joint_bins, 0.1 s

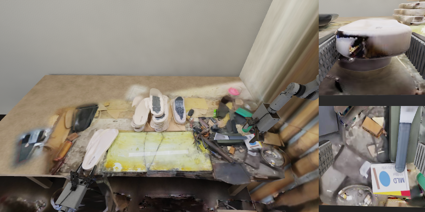R joints -20 43 135 68 -20 24 -108, 526 -476 165, 1 12 -99, 100 -1 1, 80. L joints 75 110 -87 6 -9 -86 1, 412 385 35, 98 -21 -1, -21 -98 0, 67. Torso joints 150. Base. Camera 57 1 854, 71 0 -71, 0 -100 0

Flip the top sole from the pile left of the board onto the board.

128 128 128 128 128 128 128 255 128 128 129 128 126 129 128 83 128 128 128 128
